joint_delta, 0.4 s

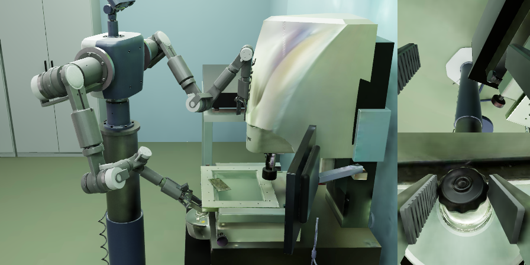R joints -70 81 4 -92 -34 67 81, 403 -38 177, 79 26 -56, 30 -95 -2, 46. L joints -130 -104 88 -104 22 145 -32, 452 425 444, -5 1 -100, 67 -74 -4, 75. Camera 991 -1675 1152, -32 88 -34, 94 34 0

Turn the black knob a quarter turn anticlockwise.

R585418441468570363437499
